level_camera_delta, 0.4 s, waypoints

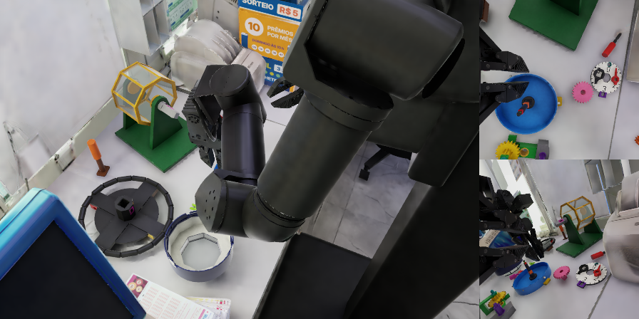R 90 677 765, -88 30 -36, 40 88 -25, 24. L -57 791 651, 6 99 16, 95 -1 -32, 18. Camera 847, 0 77 64, 100 0 0

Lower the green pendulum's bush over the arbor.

R500500500500500500499 L541444475497551499501
